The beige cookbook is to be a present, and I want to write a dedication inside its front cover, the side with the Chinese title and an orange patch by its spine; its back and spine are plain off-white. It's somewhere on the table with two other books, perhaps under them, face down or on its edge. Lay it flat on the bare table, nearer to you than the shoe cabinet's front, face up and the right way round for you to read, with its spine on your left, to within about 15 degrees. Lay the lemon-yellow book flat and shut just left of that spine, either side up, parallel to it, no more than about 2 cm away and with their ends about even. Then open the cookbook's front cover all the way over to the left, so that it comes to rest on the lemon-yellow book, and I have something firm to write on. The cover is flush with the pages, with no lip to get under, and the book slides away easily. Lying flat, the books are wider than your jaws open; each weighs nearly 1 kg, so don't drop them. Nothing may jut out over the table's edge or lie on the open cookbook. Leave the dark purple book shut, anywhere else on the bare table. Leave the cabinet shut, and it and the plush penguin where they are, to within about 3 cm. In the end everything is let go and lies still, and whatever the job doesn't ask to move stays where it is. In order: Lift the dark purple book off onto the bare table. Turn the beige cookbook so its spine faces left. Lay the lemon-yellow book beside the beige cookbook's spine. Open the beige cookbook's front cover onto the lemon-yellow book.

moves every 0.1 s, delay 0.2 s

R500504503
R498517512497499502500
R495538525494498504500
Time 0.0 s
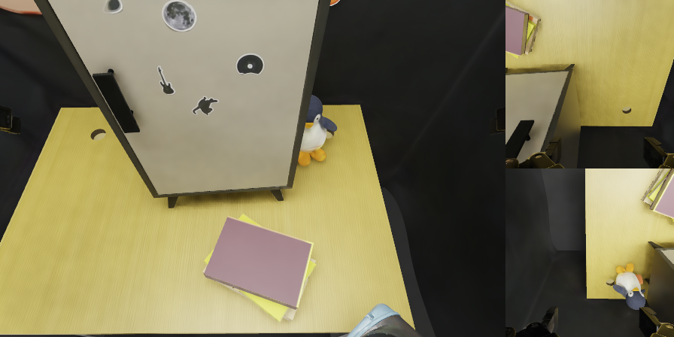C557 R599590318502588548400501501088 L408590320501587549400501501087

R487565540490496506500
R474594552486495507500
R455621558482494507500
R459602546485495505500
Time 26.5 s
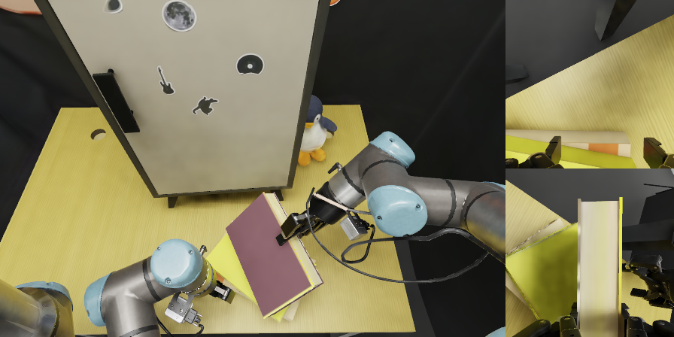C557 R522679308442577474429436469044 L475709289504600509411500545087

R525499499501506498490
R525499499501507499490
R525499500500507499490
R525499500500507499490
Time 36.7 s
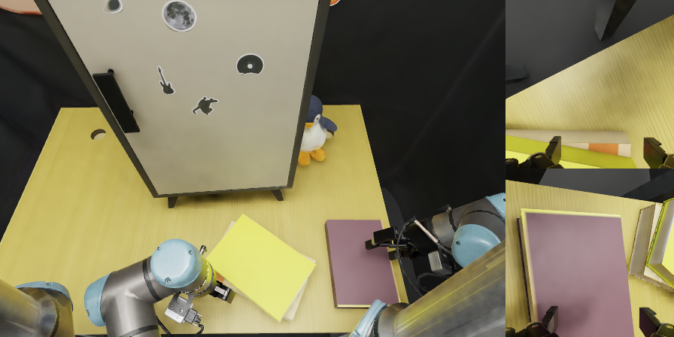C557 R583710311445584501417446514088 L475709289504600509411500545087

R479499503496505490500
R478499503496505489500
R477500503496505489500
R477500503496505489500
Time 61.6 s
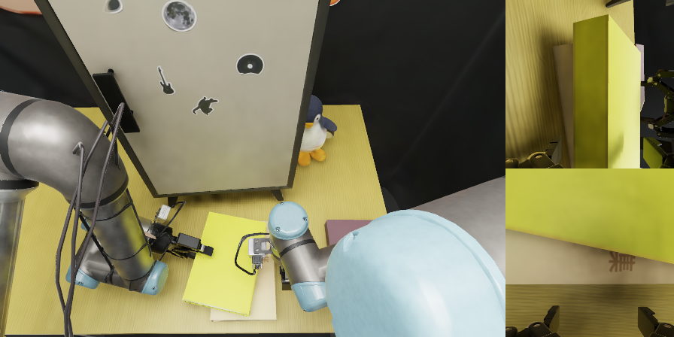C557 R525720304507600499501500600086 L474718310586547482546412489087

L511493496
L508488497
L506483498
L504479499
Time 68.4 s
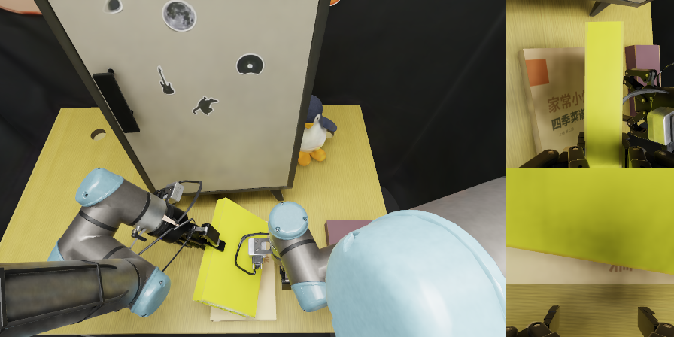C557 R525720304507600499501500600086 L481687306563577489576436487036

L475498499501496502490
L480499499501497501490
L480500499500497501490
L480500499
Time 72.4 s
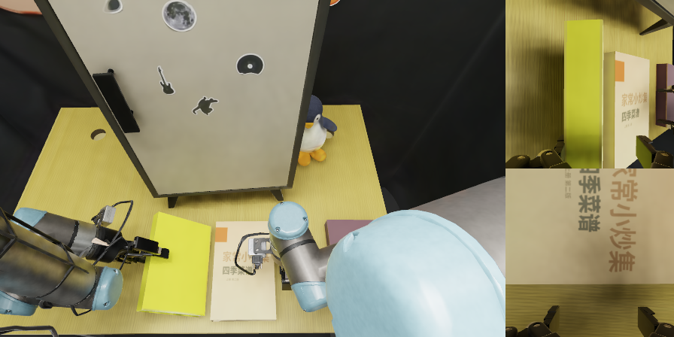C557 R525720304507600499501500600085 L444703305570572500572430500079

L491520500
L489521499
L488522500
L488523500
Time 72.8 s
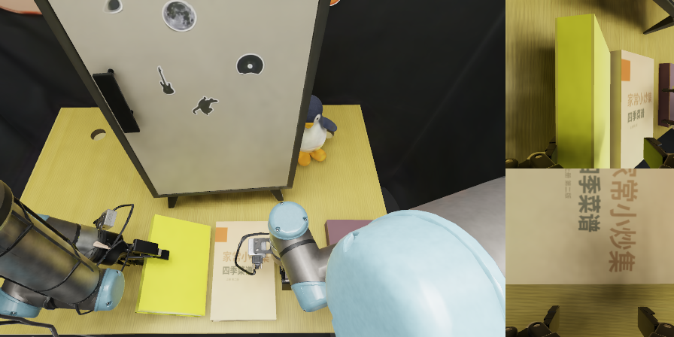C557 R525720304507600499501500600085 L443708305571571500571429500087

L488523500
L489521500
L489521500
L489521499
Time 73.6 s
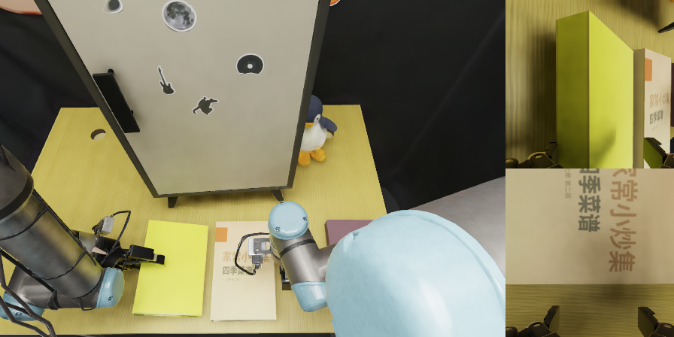C557 R525720304507600499501500600085 L438717305571571500571429499087

L483509500
L481505499
L481503499
L483497500
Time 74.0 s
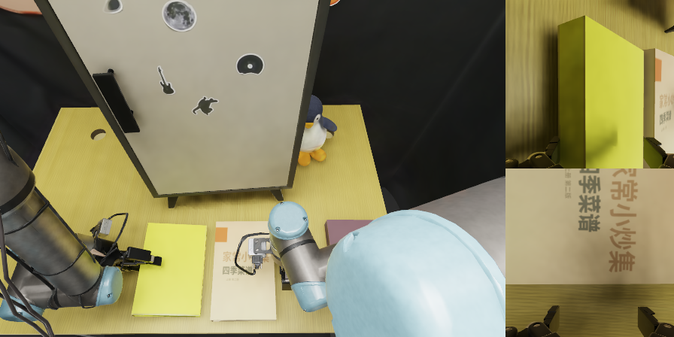C557 R525720304507600499501500600085 L435721305571571500571429499087

L485492500
L489486500
L491482500
L493479500
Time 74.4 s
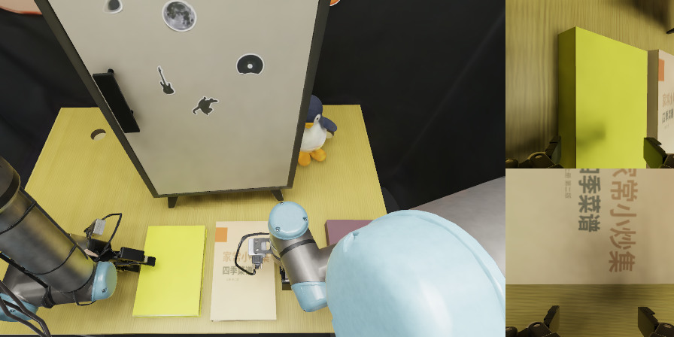C557 R525720304507600499501500600085 L431720305571570500570429500087

L494478499
L494477499
L496482499
L497487499
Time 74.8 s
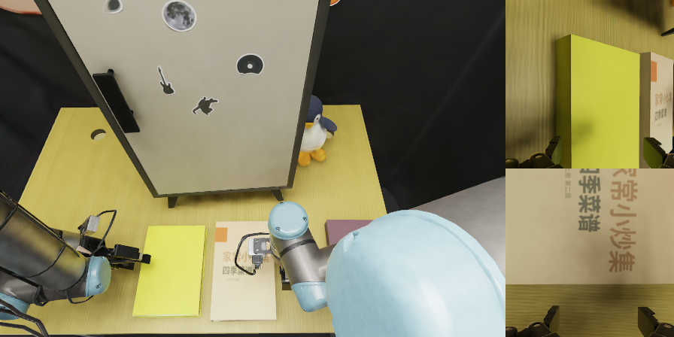C557 R525720304507600499501500600085 L429716305571570500570429499087

L498493499
L498497499
L499499499
hold
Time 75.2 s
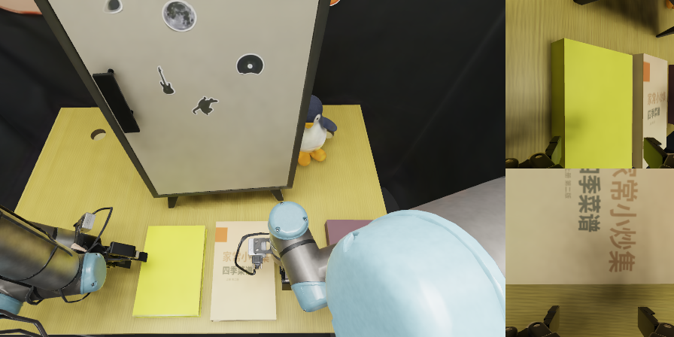C557 R525720304507600499501500600085 L428712305571570500570429499087

hold
hold
hold
R499506500 L505497500505506500500
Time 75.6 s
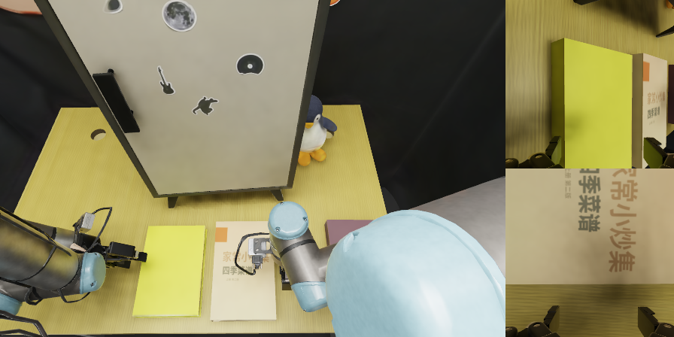C557 R525720304507600499501500600085 L428712305571571500571429500087

R498512500 L510494500511512501500
R498511500 L510494500510512501500
R498515500 L513492500514516501500
R497517501 L515490500516518501500
R498515500 L513492500514515501500
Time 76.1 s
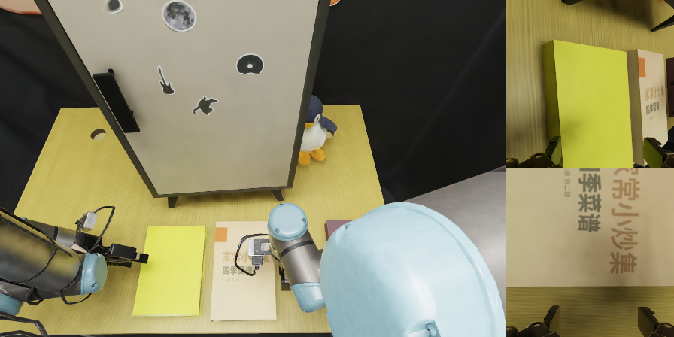C557 R525722304507600499501500600085 L430711304570571499571430491087

R497516501500499500500 L515491500516517501500
R496517500 L516490500517518501500
R497514500 L513492501514515500500
R493511500 L514490501516517501500
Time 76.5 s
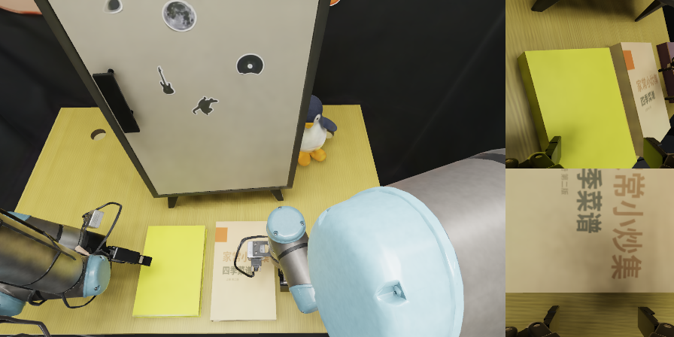C557 R524725304507600500501500600085 L433709304570572499569433473087

R490508500 L516490501517519501500
R491505501 L513491500514515501500
R489502501 L515491500516517501500
R488500501 L516490500517518501500
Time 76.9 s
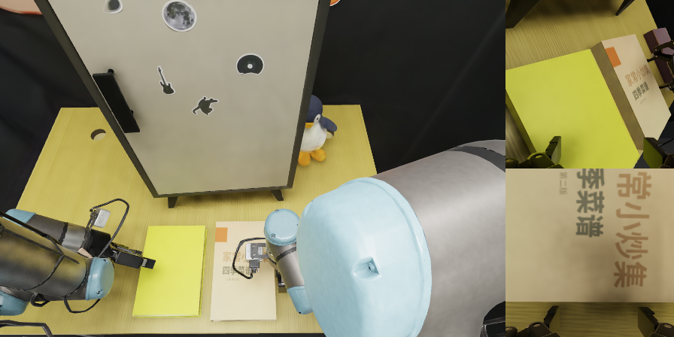C557 R523728304507600500500500600085 L436707304569572498565437457087

R490499500 L513492500514515500500
R490496500 L515491500516517500500
R490493499 L516490500517519501500
R492493500 L513491501514515501500
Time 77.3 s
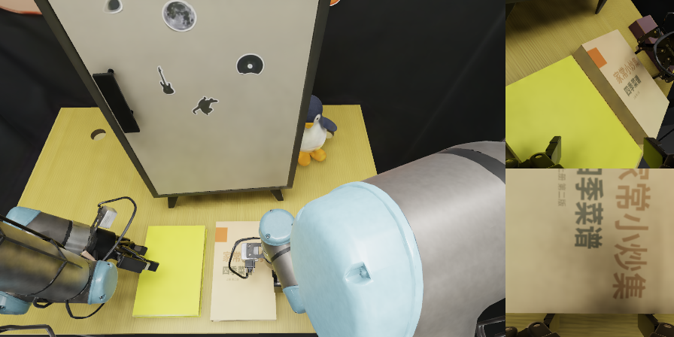C557 R520728304507600500500500600085 L440704304568573498557446439087

R491490501 L515490501515517501500
R490488501 L516489501517519501500
R492490501 L513492500514515500500
R491489501501500502500 L515491500516517501500
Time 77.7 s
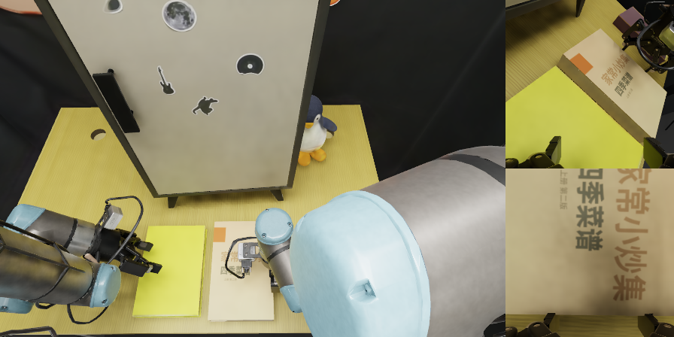C557 R518727304507600499500501600085 L443702304567574498548455425087

R490489501501500503500 L516490500517519501500
R491491501501500503500 L513492500514515501500
R489491500500500510500 L515490500516517501500
R487491500500500517500 L516490500517519501500
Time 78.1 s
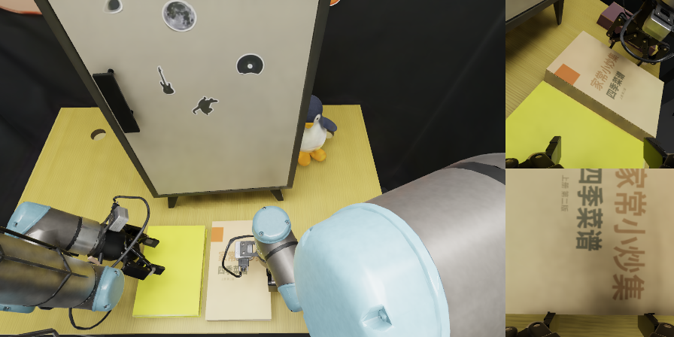C557 R516724304506600500500500600085 L446700304566575498537465414087

R489493500500500516500 L513491500514515500500
R487492500500500520500 L515491501515517500500
R486492500501500523500 L516490501517518500500
R488493500501500519500 L513492501514515501500
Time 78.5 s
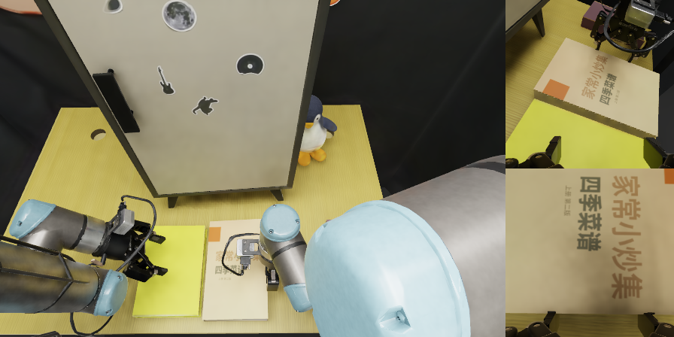C557 R514723304496600500500500600085 L450698304565576499524477406087

R488492500501500521500 L514491500515516501500
R488492500500500521500 L514491500515516501500
R489493500500500519500 L513491500514515501500
R488492500500500521500 L510493500510511500500
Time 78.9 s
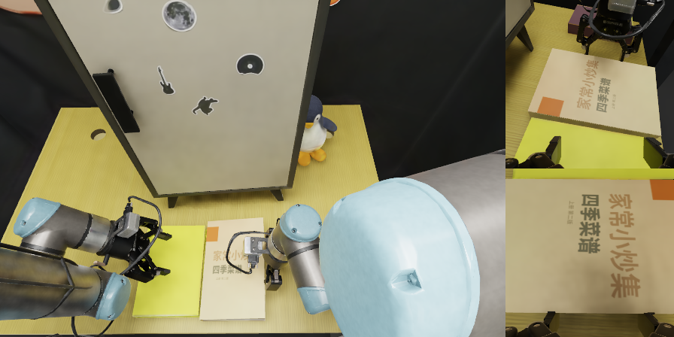C557 R511721304479598500500500600085 L453696304565576499511490401087

R487492500500500522500 L507496500507507500500
R489492500500500520500 L504498500504504500500
R489492500500500519500 L503499500
R490492500500500518500
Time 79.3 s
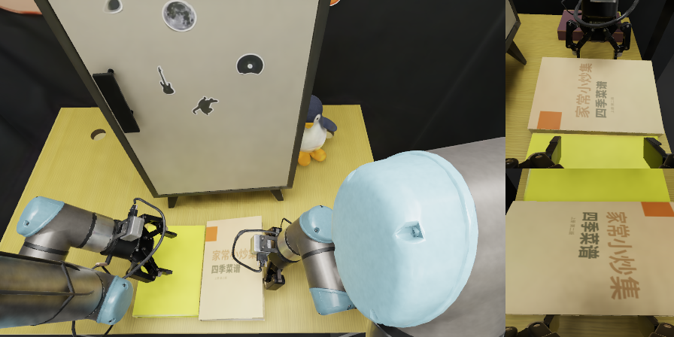C557 R508719304464593500500500600085 L455694304564577500502498400087

R490492500500500518500
R492494499500500515500
R493494499500500512500
R493494499500500510500
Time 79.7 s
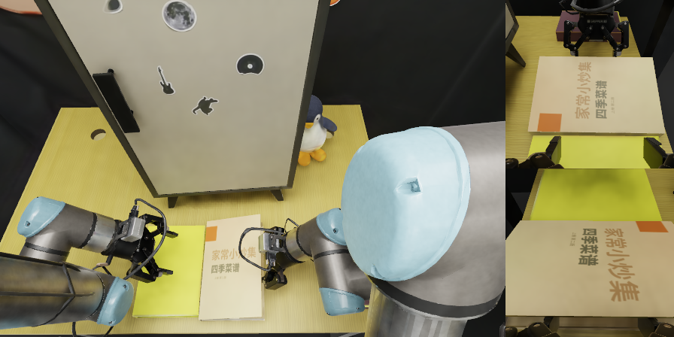C557 R505717304448586500500500600085 L456694304564577500500500400087

R494494499500500508500
R494495500500500508500
R495495500500500507500
R495496500500500506500
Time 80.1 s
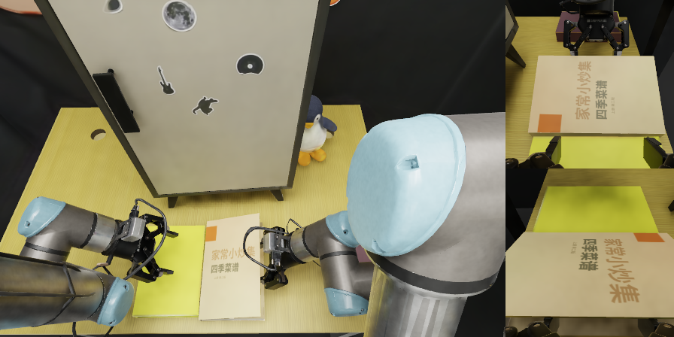C557 R504716304441581500500500600085 L456694304564577500500500400087

R496496499500500505500
R496496499500500505500
R496496499500500504500
R496497499500500504500
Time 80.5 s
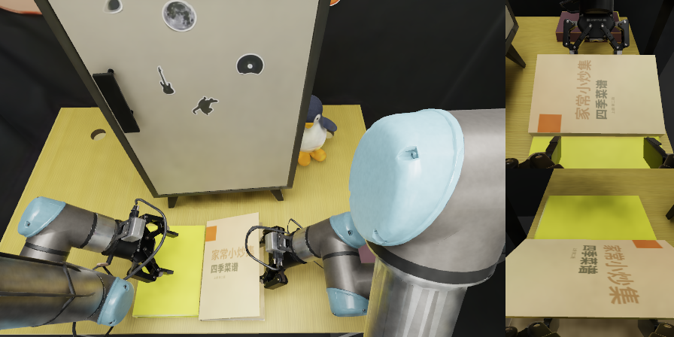C557 R502714304437577500500500600085 L456694304564577500500500400087

R497497499500500504500
R497497499500500504500
R497497499500500504500
R497498500500500503500
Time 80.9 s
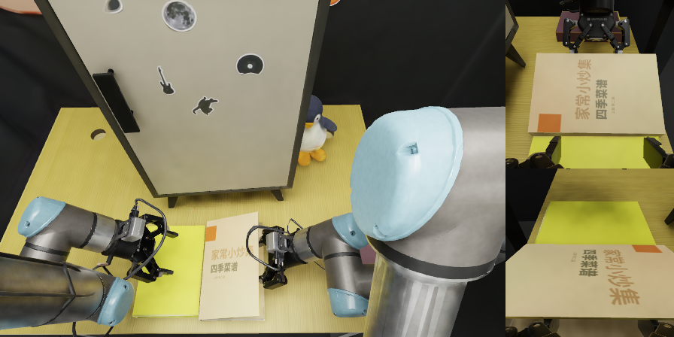C557 R502713304434575500500500600085 L456694304564577500500500400087

R497498500500500503500
R497498500500500503500
R497497500500500504500
R497497499500500504500
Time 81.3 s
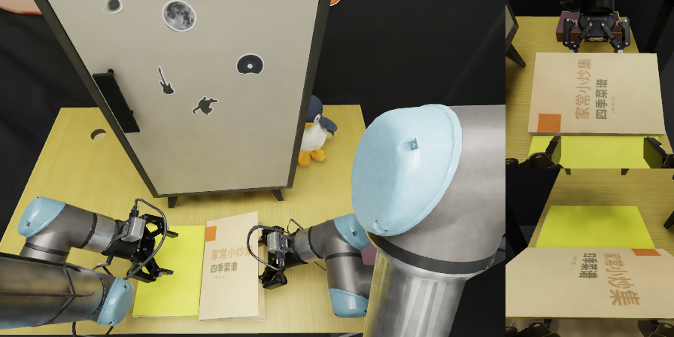C557 R501713304432573500500500600085 L456694304564577500500500400087

R498498499500500503500
R498498499
hold
hold
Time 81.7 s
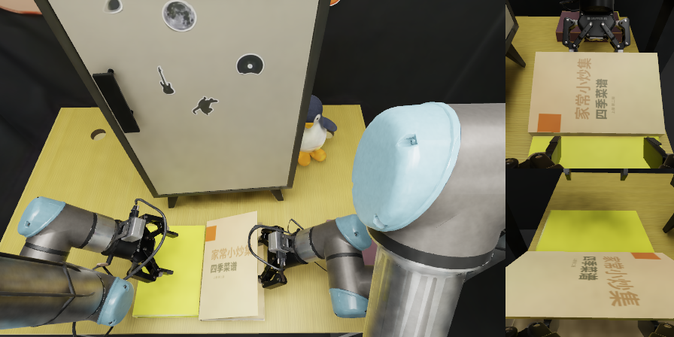C557 R500712304430571500500500600085 L456694304564577500500500400087

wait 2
R497495500
R494490500
R491486500
R488482500
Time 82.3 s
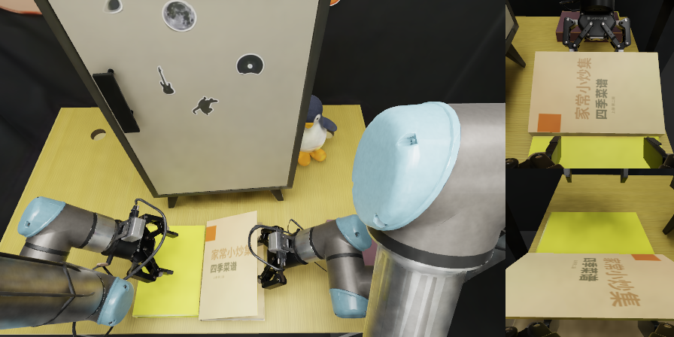C557 R500712304429571500500500600085 L456694304564577500500500400087

R487480501
R487479501
R487478501
R487478501
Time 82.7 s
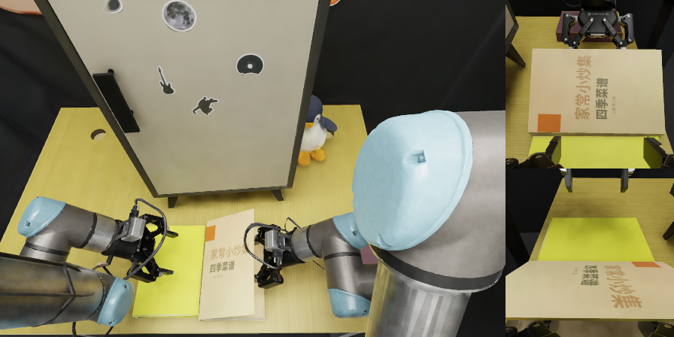C557 R497708304429571500500500600085 L456694304564577500500500400087

R486480501
R484481502
R483482502
R482482502
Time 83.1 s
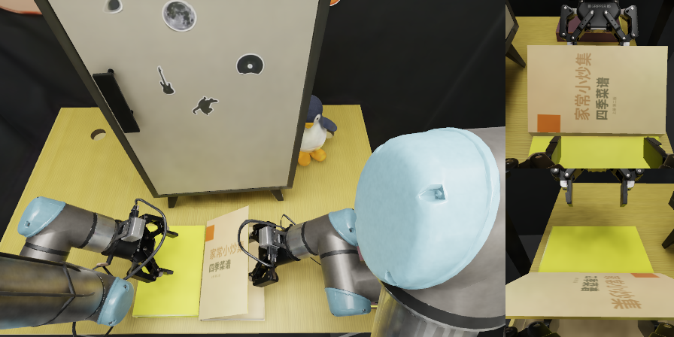C557 R494703304429571500500500600085 L456694304564577500500500400087

R482482502
R486486501
R485487501
R483488501
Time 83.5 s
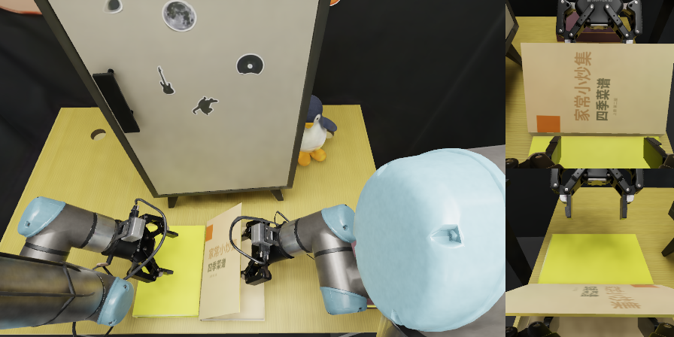C557 R490699304429571500500500600085 L456694304564577500500500400087

R481488501
R479488501
R479488502
R479488502
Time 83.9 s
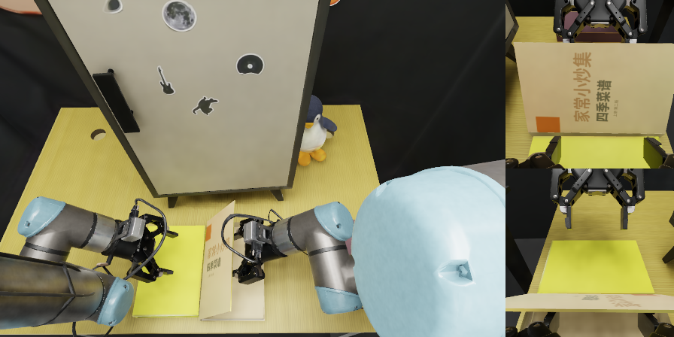C557 R486696304429571500500500600085 L456694304564577500500500400087

R478489502
R477491502
R476492502
R476493502
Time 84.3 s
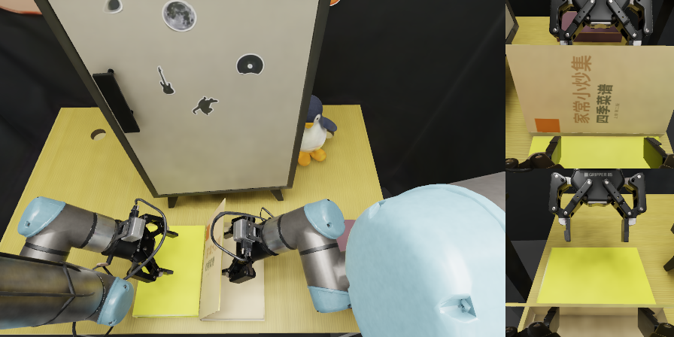C557 R482694304429571500500500600085 L456694304564577500500500400087

R476494501
R481495501
R480496501 L499500500
R480497501
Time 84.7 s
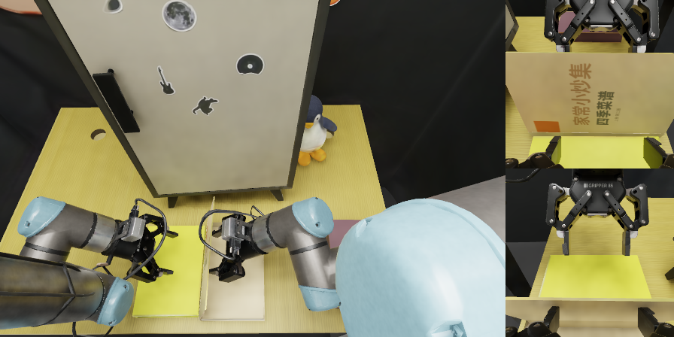C557 R475692304429571500500500600085 L456694304564577500500500400087

R478498501 L498500500
R480499501
R479500501 L494501500
R479500501 L491503500
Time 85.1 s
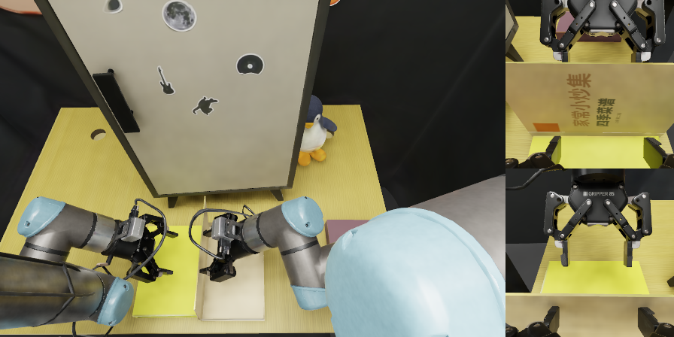C557 R470691304429571500500500600085 L456694304564577500500500400087

R477500501 L487504501
R478500501 L487505501
R487499501 L485507500
R497498501 L483508500
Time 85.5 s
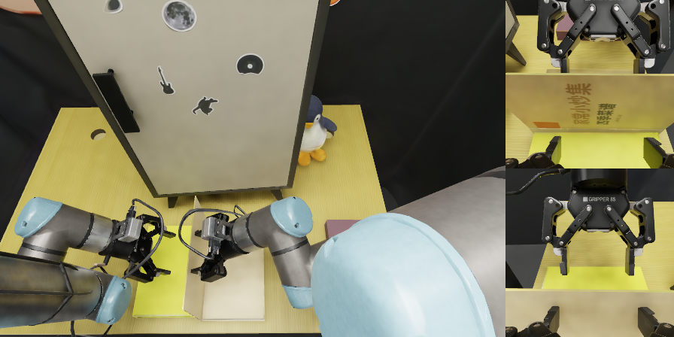C557 R466691304429571500500500600085 L454694304564577500500500400087

R507497501 L482511500
R515497501 L481512500
R520496501 L481514500
R522495501 L481515500
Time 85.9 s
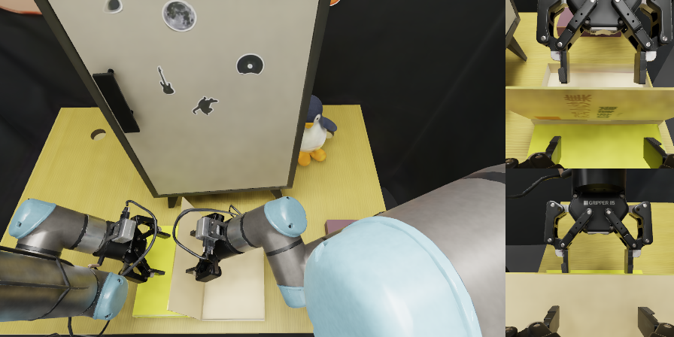C557 R464691304429571500500500600085 L450696304564577500500500400087

R524495501 L481515500
R524495501 L481515500
R525495500 L481516500
R525495500 L482517499
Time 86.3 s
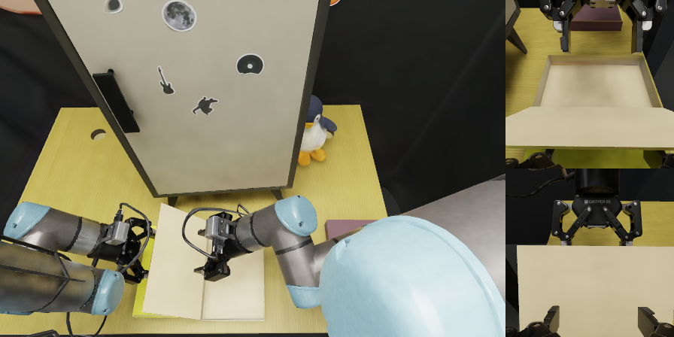C557 R469690304429571500500500600085 L445700304564577500500500400087

R525495500 L483518499
R524495500 L484519499
R524495500 L484519500
R524495500 L484519500
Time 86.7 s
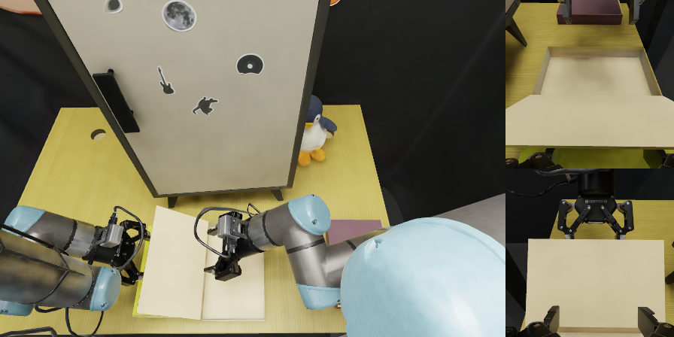C557 R475689304429571500500500600085 L441704304564577500500500400087

R524495500 L484519500500500501500
R525495500 L484519500
R525495500 L485520500
R525495500 L486520500500500502500
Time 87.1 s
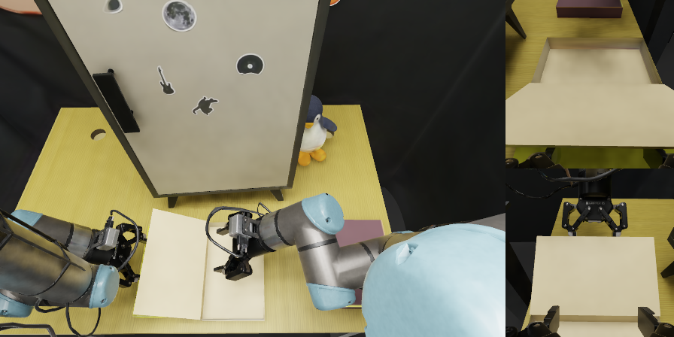C557 R481688304429571500500500600085 L437708304564577500500500400087

R525495500 L487521500
R524495501 L488521500
R524495501 L488521500500500502500
R524495500 L489521500
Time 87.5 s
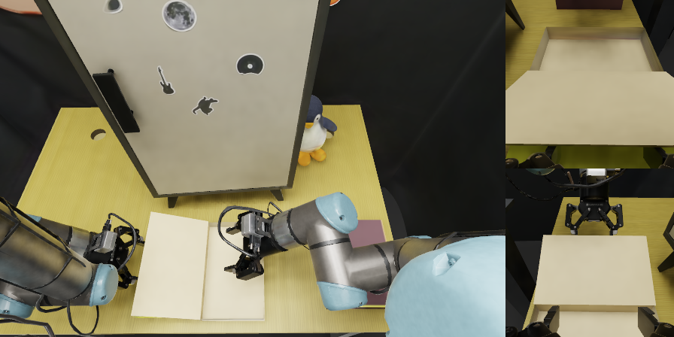C557 R487687304429571500500500600085 L433713304563578500500500400087

R525495500 L489520500
R525495500 L489519500
R521496500 L491515500
R521496500 L489511500
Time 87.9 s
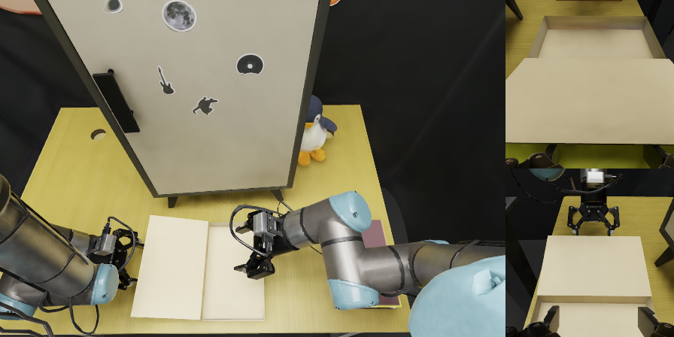C557 R492686304429571500500500600085 L431718304562578500500500400087

R521496500 L487507500
R523495500 L484504500
R523495500 L482502500
R524495500 L483497500
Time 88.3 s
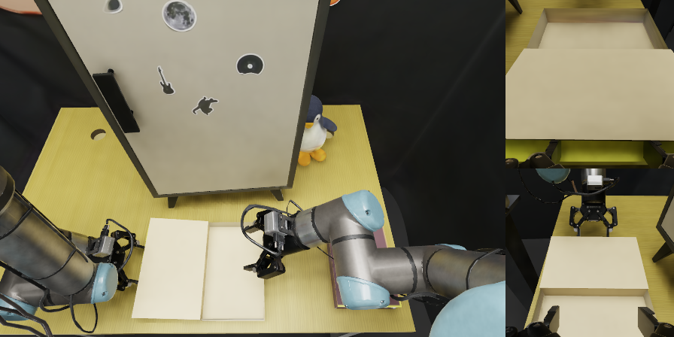C557 R498685304429571500500500600085 L428721304562579500500500400087

R524495500 L484493501
R519496500 L487492501
R520496500 L489488501
R520497500 L490485500
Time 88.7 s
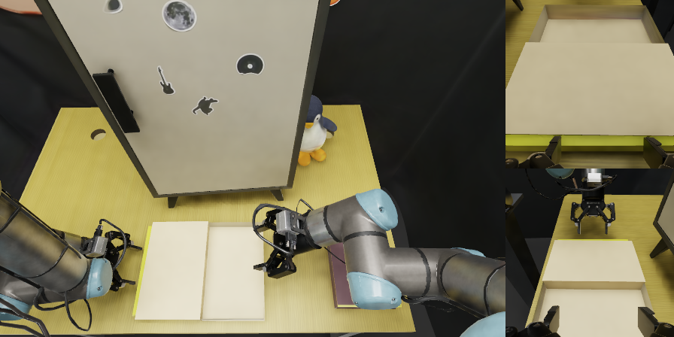C557 R503684304429571500500500600085 L424721304562579500500500400087

R521497500 L491483500
R521497500 L491482500
R520497500 L492482500
R518497500 L492483501
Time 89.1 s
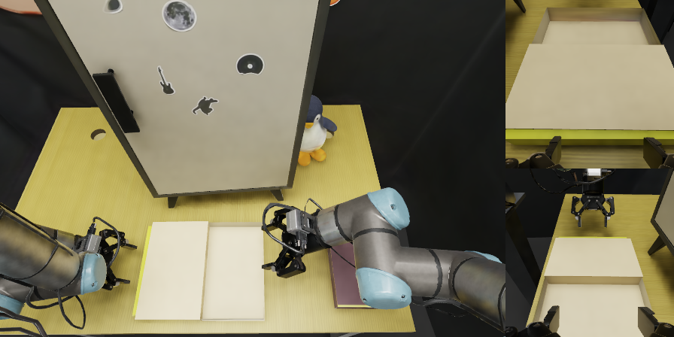C557 R508683304429571500500500600085 L422718304562579500500500400087

R517497500 L493484501
R515497500 L494486501
R514497499 L494487500
R512498499 L495488500
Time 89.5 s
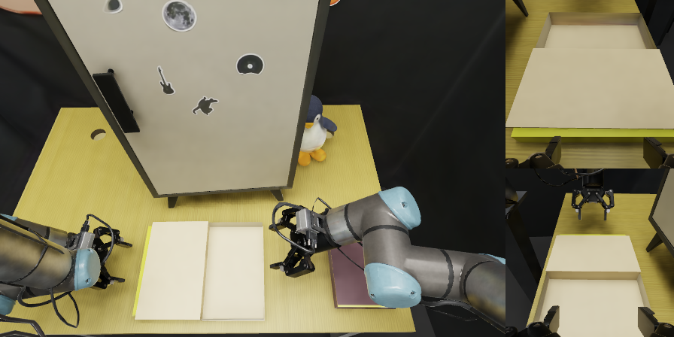C557 R512682304429571500500500600085 L420714304562579500500500400087

R511498499 L495489500
R510499500 L496490500
R509499500 L496492500
R509499500 L497492501
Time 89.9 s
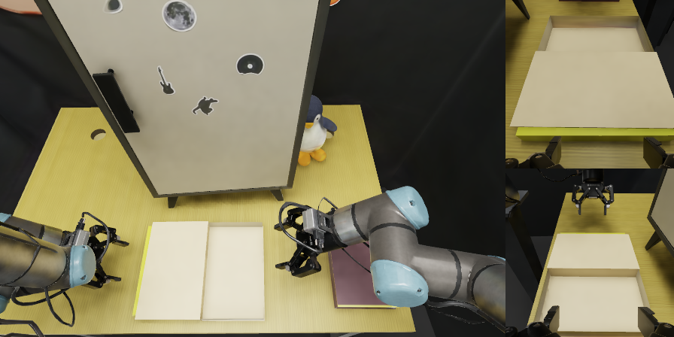C557 R515682304429571500500500600085 L419711304562579500500500400087

R507499500 L497494501
R507499500 L498494501
R506499500 L498495500
R506499500 L498495500
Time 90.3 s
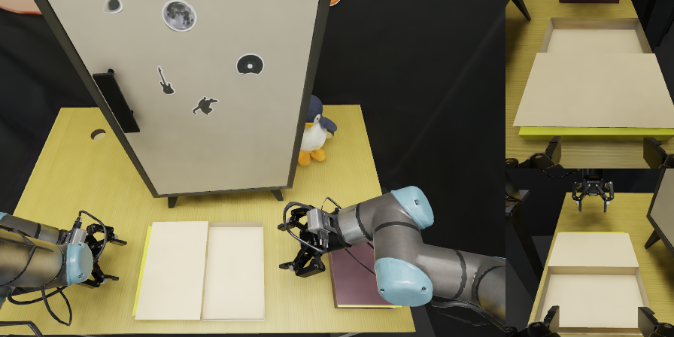C557 R517682304429571500500500600085 L418709304562579500500500400087

R505499500 L498495500
R505499500 L498496500
R505499500 L498496501
R505499501 L498496501
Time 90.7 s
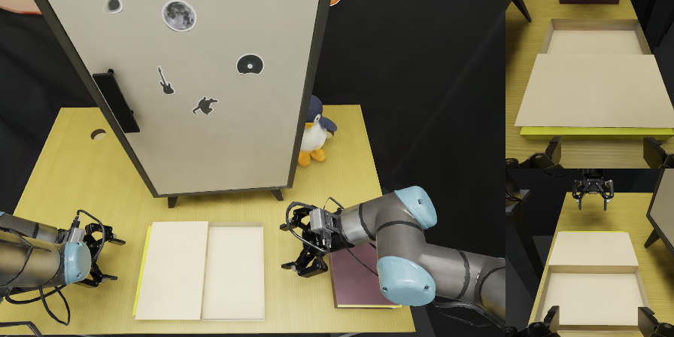C557 R518681304429570500500500600085 L417708304562579500500500400087

R505499501 L498496501
R505499501 L498497500
R505498501 L499497500
R505498501
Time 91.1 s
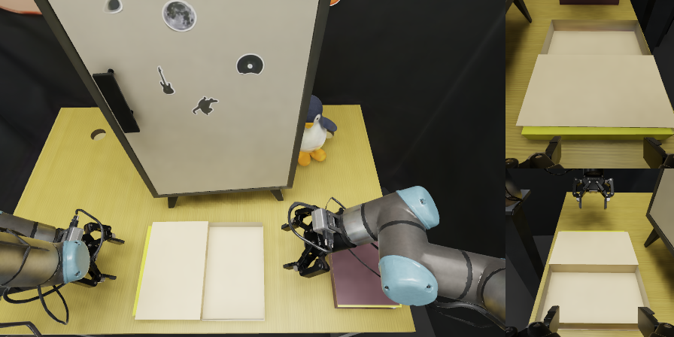C557 R519681304429570500500500600085 L417707304562579500500500400087

R505498501
R505499501
R504499501
R503499501
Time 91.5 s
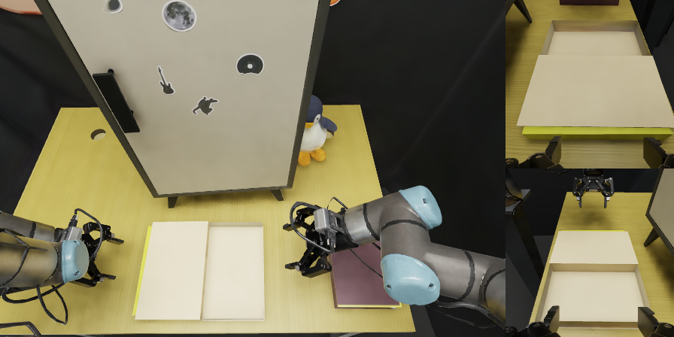C557 R520681304429570500500500600085 L417707304562579500500500400087

R502499501
R502499501
hold
hold
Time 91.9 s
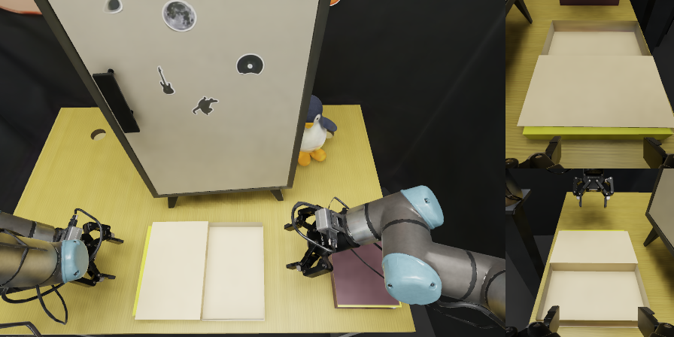C557 R521681304429571500500500600085 L417706304562579500500500400087

hold
hold
hold
hold
hold
